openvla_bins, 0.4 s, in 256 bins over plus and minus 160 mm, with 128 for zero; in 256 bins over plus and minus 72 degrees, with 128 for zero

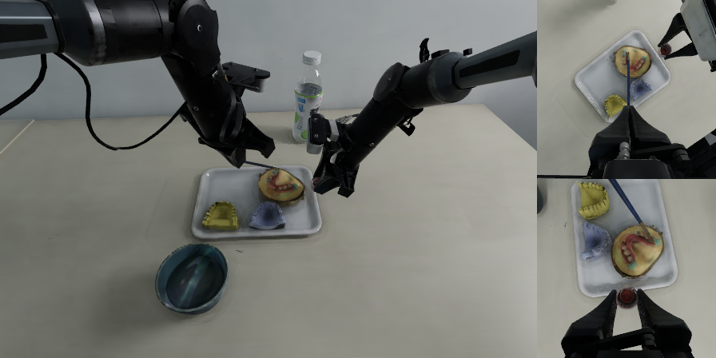R 105 6 559, -42 61 67, 10 -71 70, 31. L -51 -35 451, 18 53 83, 81 40 -44, 3. Camera 464, -2 -71 -71

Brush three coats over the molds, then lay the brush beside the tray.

128 128 128 128 128 128 58 128 130 130 128 128 129 0
